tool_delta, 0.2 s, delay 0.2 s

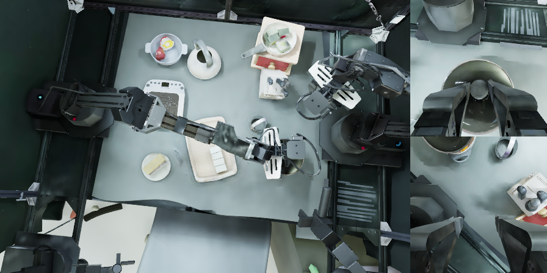R 344 831 286, -6 100 -6, -69 0 73, 40. L 271 935 128, 71 70 1, 1 0 -100, 23. Camera 1056, 1 98 20, 100 -1 0

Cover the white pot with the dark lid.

R502502498500501500499 L489497511500500499489
